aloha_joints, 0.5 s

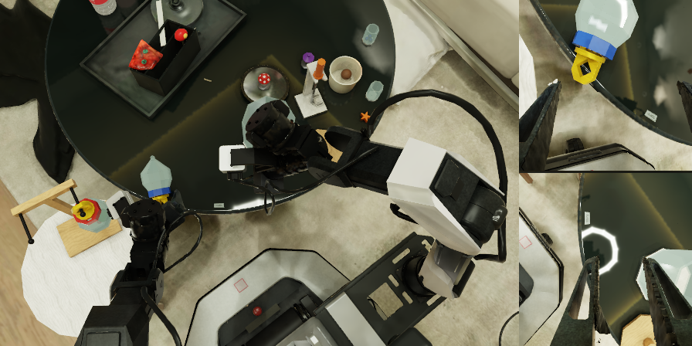R joints 22 109 -73 21 12 -31, 374 -140 216, 41 41 -82, 81 -57 12, 30. L joints -36 134 -74 -15 5 -36, 447 38 104, 62 -33 -71, -6 -93 37, 90. Camera 167 -18 992, 23 -17 -96, -59 -81 0
[-0.624, 2.340, -1.298, -0.271, 0.081, -0.636, 0.89, 0.390, 1.897, -1.278, 0.364, 0.215, -0.543, 0.29]

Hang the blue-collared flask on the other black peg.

[-0.618, 2.485, -1.505, -0.259, 0.118, -0.298, 0.89, 0.390, 1.897, -1.278, 0.364, 0.215, -0.543, 0.29]
